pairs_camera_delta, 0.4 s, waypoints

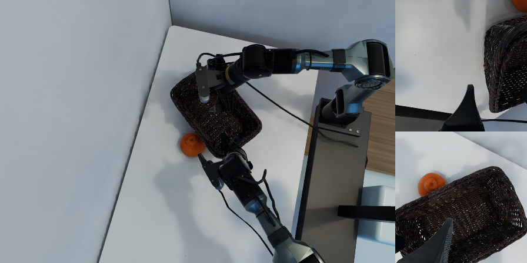R 39 -115 885, -41 20 89, -17 -98 14, 100. L 121 64 948, 16 -15 98, -51 -86 -5, 61. Camera 1066, -1 -23 -97

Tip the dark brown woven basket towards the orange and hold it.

R: position x=-10 y=-8 z=-6 rotation rx=+1.3 ry=-2.7 rz=-0.1 | L: position x=+12 y=-15 z=+5 rotation rx=+0.7 ry=+1.6 rz=-4.5 grip=-1
